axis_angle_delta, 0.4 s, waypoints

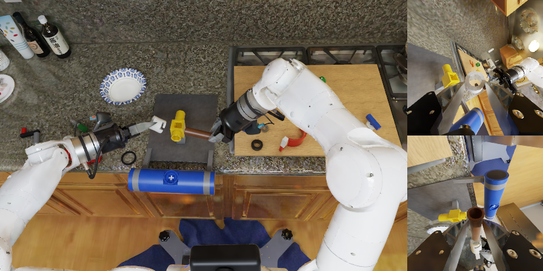R 447 30 205, -7 64 -76, -95 18 24, 24. L 479 207 230, 50 -83 -24, -38 -46 80, 42. Camera -12 0 1031, 49 6 -87, 0 -100 -7

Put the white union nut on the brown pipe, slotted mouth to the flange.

right position: 0.1 0.1 0.4; rotation: 0.44 -0.89 -0.09 0.6; gripper: 0.0
left position: -0.7 -3.1 -0.4; rotation: -0.91 0.39 0.13 15.6; gripper: 0.0
